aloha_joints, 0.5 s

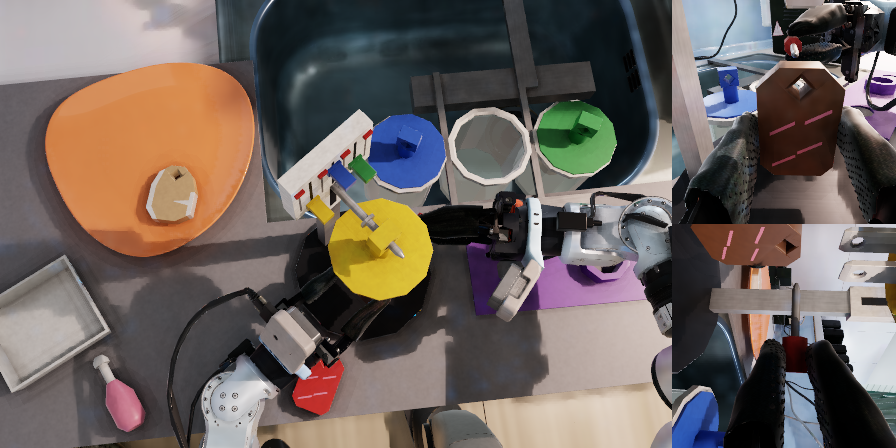R joints -43 -53 33 38 -56 -70 -27, 318 -96 109, 36 93 -9, 4 8 100, 14. L joints -11 17 -17 1 -20 -4 -43, 282 -14 75, 45 -89 5, -89 -45 0, 42. Camera 163 45 803, 25 -7 -97, -28 -96 0
[-0.198, 0.305, -0.301, 0.018, -0.346, -0.073, -0.748, 0.54, -0.757, -0.927, 0.576, 0.671, -0.970, -1.215, -0.479, 0.17]

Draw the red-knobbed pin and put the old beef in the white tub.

[-0.050, 0.528, -0.116, -0.367, -0.551, 0.246, -0.645, 0.39, -0.759, -0.990, 0.569, 0.590, -0.774, -1.211, -0.307, 0.04]
